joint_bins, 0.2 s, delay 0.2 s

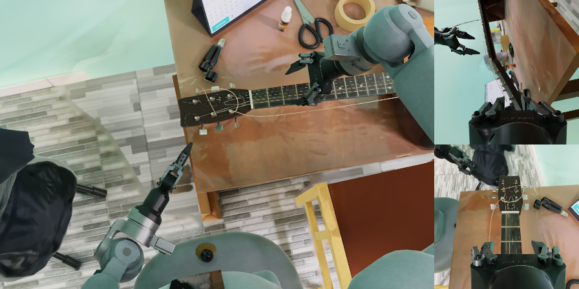R joints -35 31 -14 87 7 -14 -71, 436 -272 158, 5 50 -86, 99 -10 0, 70. L joints 85 -66 6 -83 90 3 -28, 368 -22 78, 74 -67 -10, 3 19 -98, 31. Camera 133 -38 1245, 19 -4 -98, -21 -98 0

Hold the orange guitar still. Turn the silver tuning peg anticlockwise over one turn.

132 126 121 128 133 129 131 174 124 126 129 135 131 128 121 77
